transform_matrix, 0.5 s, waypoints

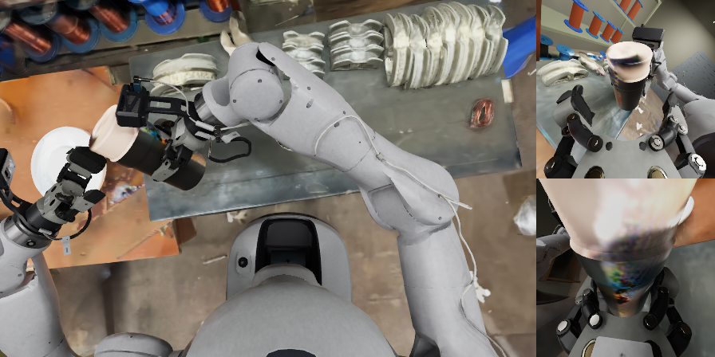R 349 251 334, -44 81 -39, 82 19 -54, 96. L 327 334 380, 67 -74 -2, -56 -52 65, 120. Camera 303 1 836, 1 8 -100, 0 -100 -8
right matrix: 0.365 0.822 -0.437 0.349 0.552 0.186 0.813 0.251 0.749 -0.538 -0.386 0.334; gripper: 0.096
left matrix: 0.490 -0.559 0.669 0.327 0.421 -0.521 -0.743 0.334 0.764 0.645 -0.020 0.380; gripper: 0.120

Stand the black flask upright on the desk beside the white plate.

right matrix: 0.365 0.822 -0.436 0.349 0.552 0.186 0.813 0.251 0.750 -0.538 -0.386 0.334; gripper: 0.055
left matrix: 0.484 -0.568 0.666 0.373 0.412 -0.524 -0.746 0.277 0.772 0.635 -0.020 0.381; gripper: 0.121
